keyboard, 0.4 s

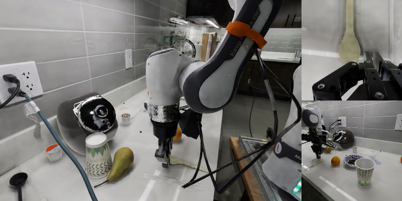R 59 380 374, 9 99 -5, -35 -2 -94, 11. Camera 404, 1 40 92, 100 -2 0

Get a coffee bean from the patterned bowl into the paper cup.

> d36 r1 w4 z14
